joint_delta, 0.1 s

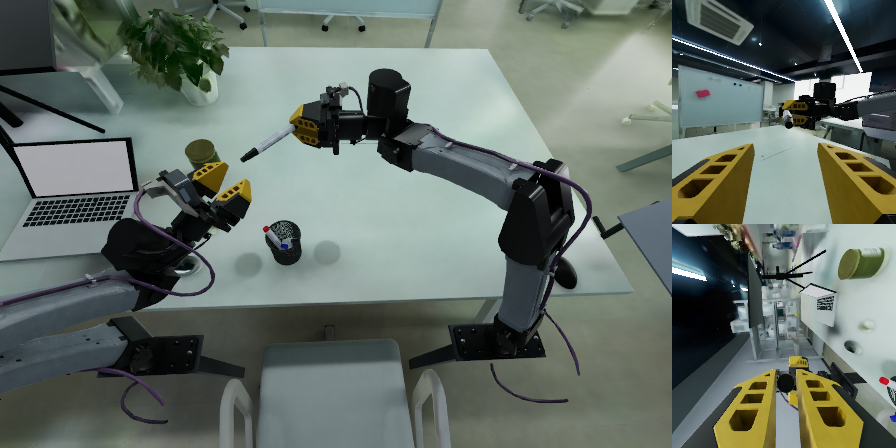R joints 39 117 100 14 -46 90, 377 56 336, 9 100 -4, -3 -4 -100, 15. L joints -39 66 19 67 3 -7, 263 172 315, 69 -64 35, -71 -70 10, 59. Camera -84 6 728, 50 -4 -86, -4 -100 3

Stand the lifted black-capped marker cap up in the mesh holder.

R501502499495502498485 L500500500500500500501
